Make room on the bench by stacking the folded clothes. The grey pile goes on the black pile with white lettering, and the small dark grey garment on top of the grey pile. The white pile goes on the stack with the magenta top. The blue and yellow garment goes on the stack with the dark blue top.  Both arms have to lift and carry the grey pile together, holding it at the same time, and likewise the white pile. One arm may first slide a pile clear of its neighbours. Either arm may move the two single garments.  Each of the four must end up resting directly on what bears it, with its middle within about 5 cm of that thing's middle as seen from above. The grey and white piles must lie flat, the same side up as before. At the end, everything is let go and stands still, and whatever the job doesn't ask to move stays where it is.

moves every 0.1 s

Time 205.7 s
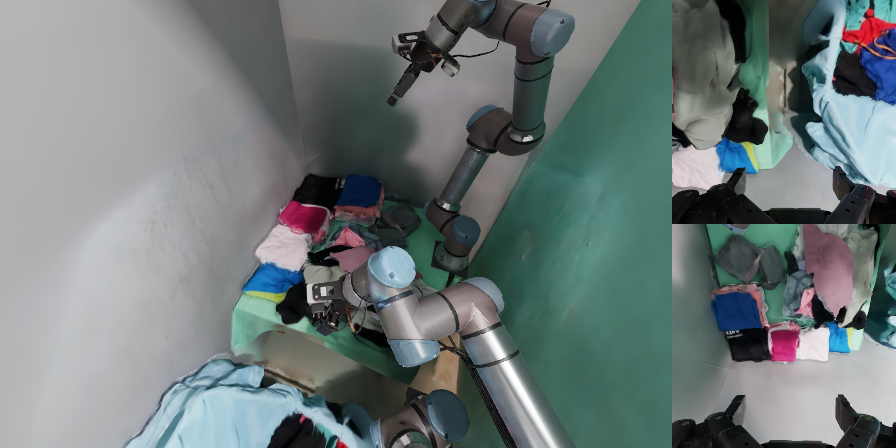C549 R542596454453587517463498407088 L493676327457589514462497407088

R501503502500497498500 L501500506501498499460
R502507504500493496500 L502500511502496497460
R505521511499484490500 L509502528505490494460
R508533517499476485500 L515504543508485491490
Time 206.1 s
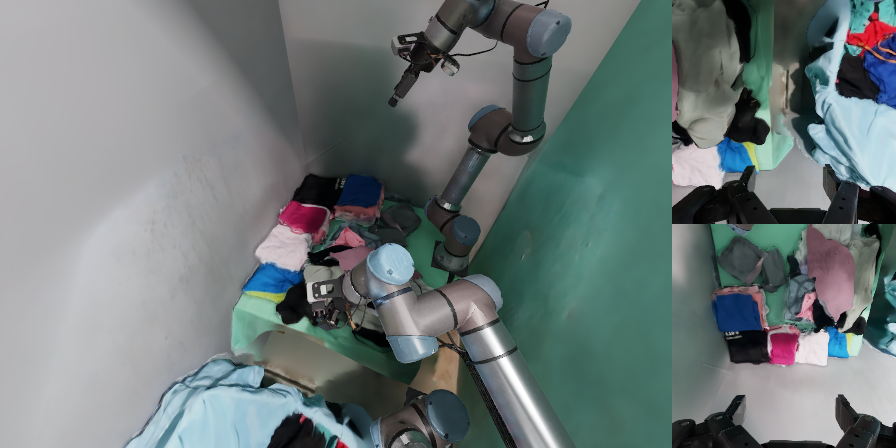C549 R543598455456589514469500405088 L493676330458590515466499406063

R514555527499465479500 L529508563512478487460
R519573535498458475500 L542512579515473485460
R524592543497454474500 L558517589517471483465
R528605548496453474500 L571520595518470483465
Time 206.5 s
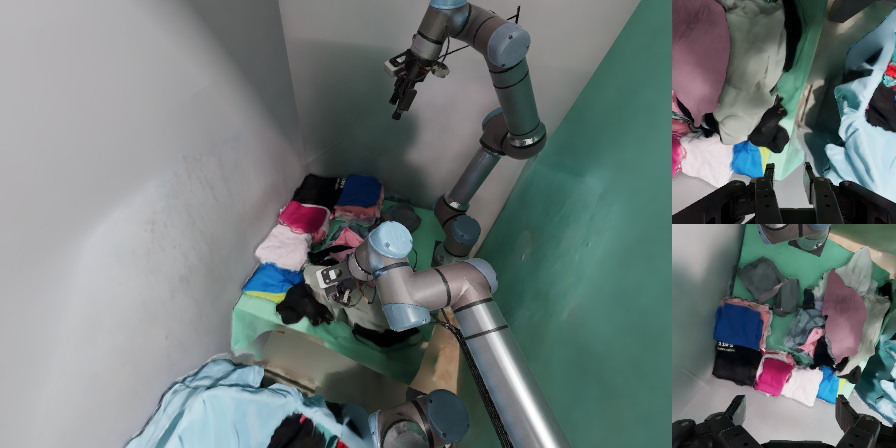C549 R547614462472596502501502400088 L502679347466592517486513402024

R531614550496455476500 L581524595519471484480
R535618551496457479500 L588527593519472484495
R537622551496460481500 L592531589519473485500
R538624550496462483500 L594534586519474486500
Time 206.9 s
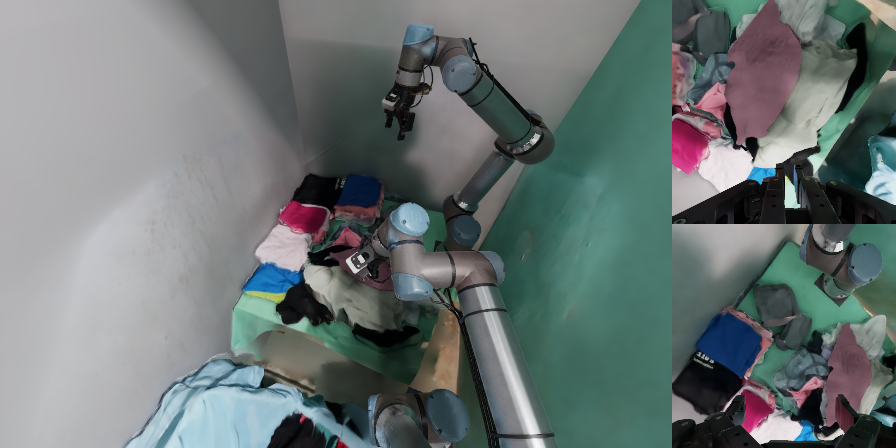C549 R554642475492599493536496407088 L522685370473593525512529405012

R539625549497463484500 L595536583519475486500
R539625548497465485500 L594537581519475487500
R540626547498465486500 L593540579520475486500
R540626546498466487500 L592542578520475486500
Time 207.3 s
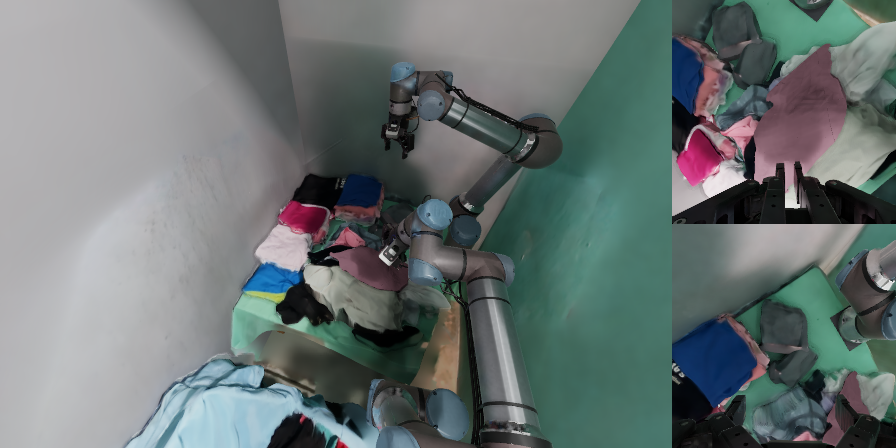C549 R563672486508599491561488422088 L544693390477591535535541416012

R541626545498465488500 L590545577522475486500
R542626544499465488500 L588547577523475486500
R543626542499464489500 L583552577525474485500
R543626540500463489500 L579555576526473484500
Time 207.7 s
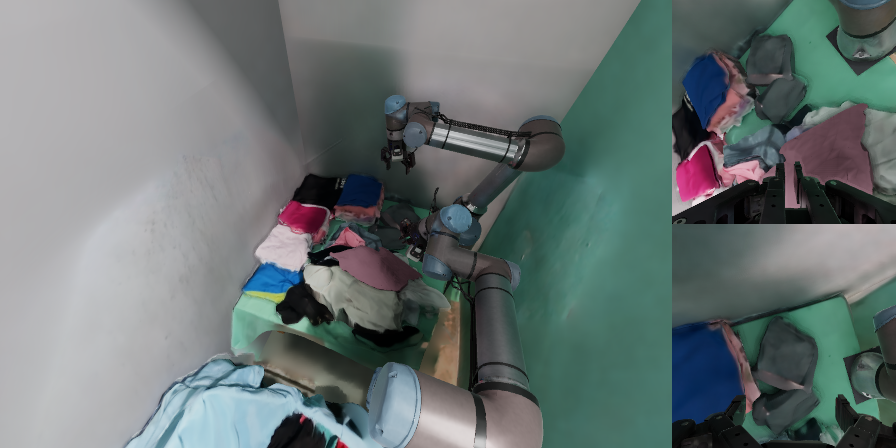C549 R572702497520598494580480443088 L565704409478586547556550434012

R541617535501465490500 L569555570526474484500
R538607530501467491500 L560553564525476485500
R531584523501473493500 L545544551521480488500
R525565517501479494500 L533536539517485490500
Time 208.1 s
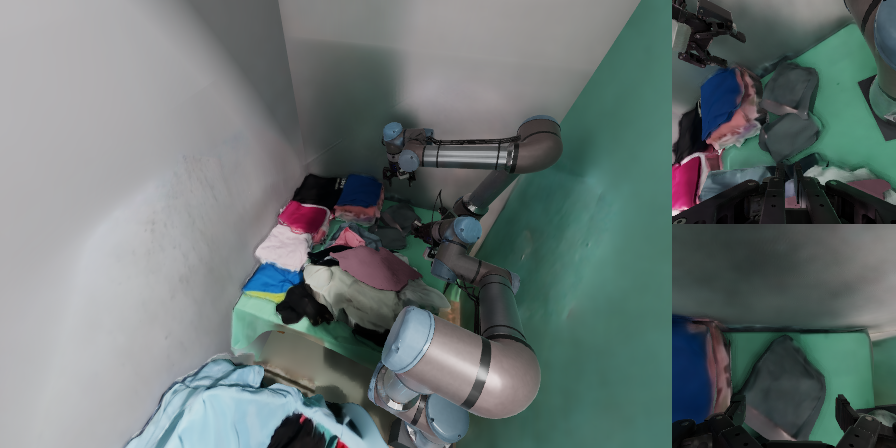C549 R581728505528596501591474466088 L579717425477577559573553458012

R517542511501486496500 L520524525511490494500
R510525506501492498500 L512515515507494496500
R506513503500496499500 L506508508504497498500
R503507502 L503504504
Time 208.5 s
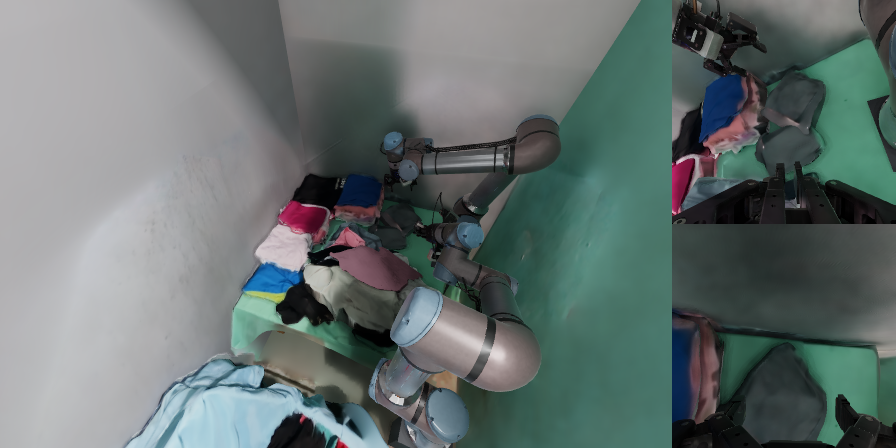C549 R584736507530595504593473474088 L583721430477574563578553467012

R501503501 L501502502
R501502501
hold
hold
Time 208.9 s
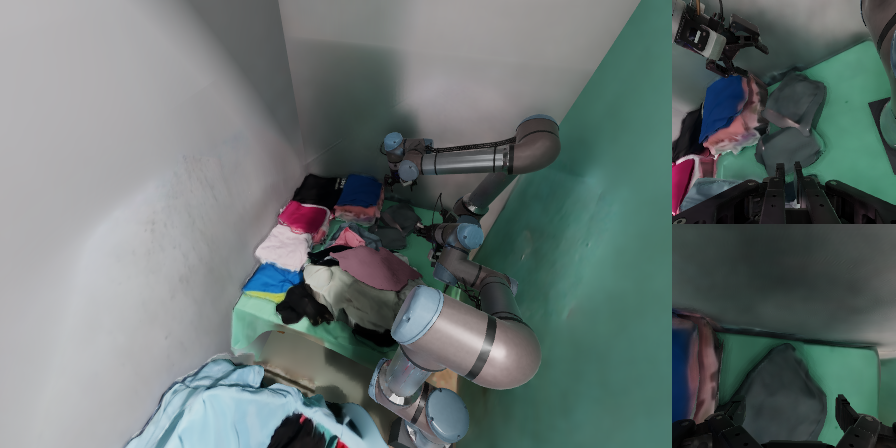C549 R584736507530595504593472475088 L583721430477573564578553468012

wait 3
R502504502503500500500
R505508505506499501500
R511521512513499501500
R517531518520498503500
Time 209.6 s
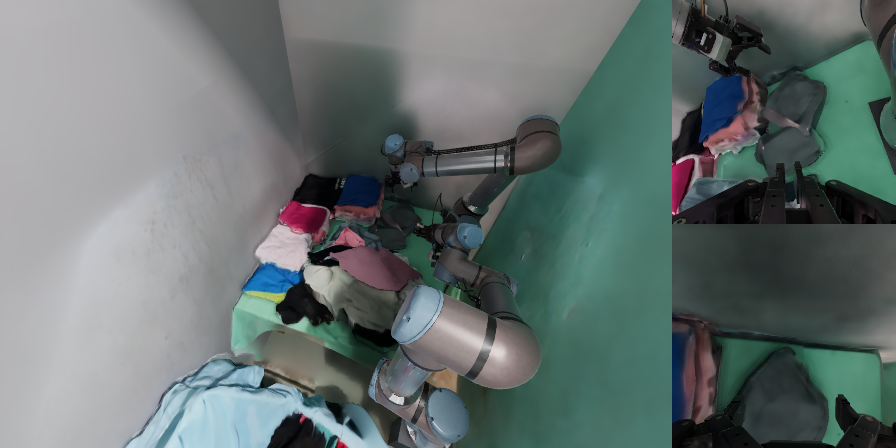C549 R585738508530595507593473474088 L583721430477573564578553468012

R522542522524498504500
R526550524525498505500
R524552521521499505500
R521551516516499505500
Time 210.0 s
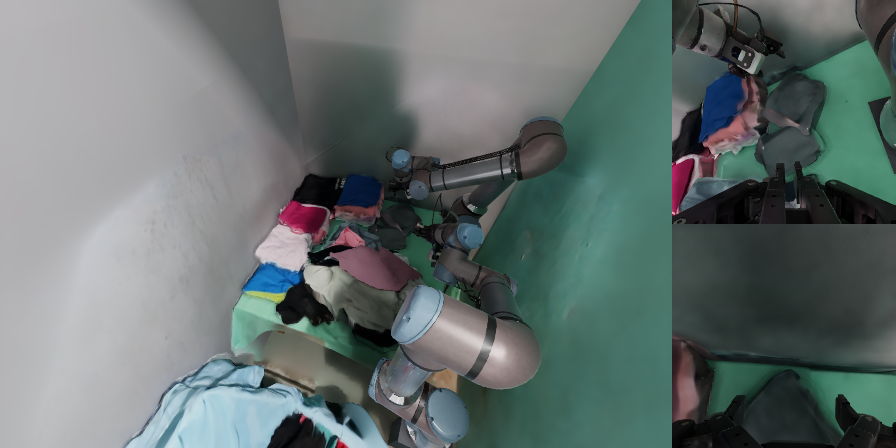C549 R591750514526593528594482471088 L583721430477573564578553467012

R516547511510500504500
R511543506506500503500
R508539503503500502500
R505535501
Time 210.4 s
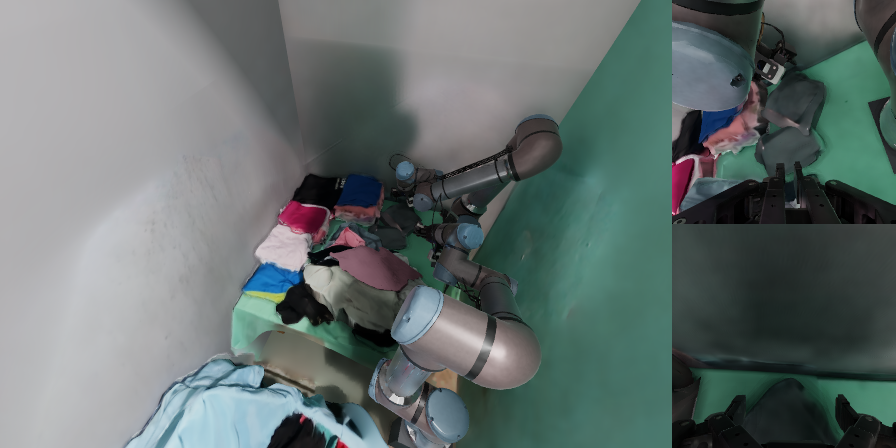C549 R594761516523591534595487470088 L583721430477573564578553467012

R504528500
R502522500
R501514500500500500460
R501508500500500500460
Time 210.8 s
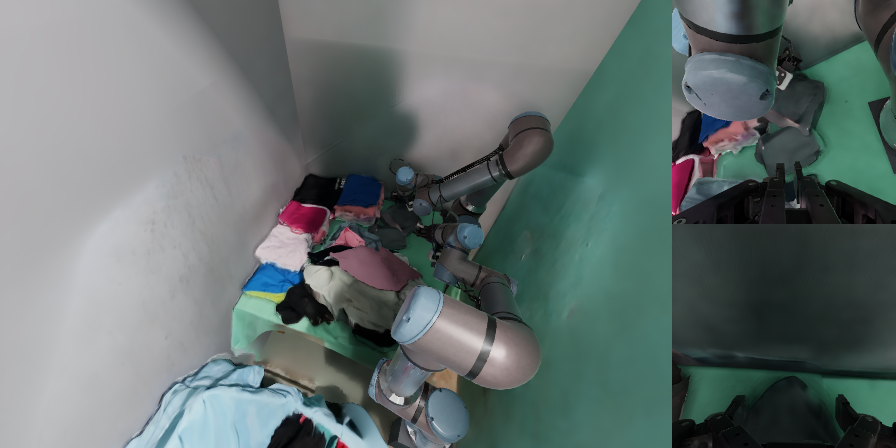C549 R595766516523591534595487470088 L583721430477573564578553467012

R500504500500500500460
R500502500
R500501500500500500460
R500501499500500500460
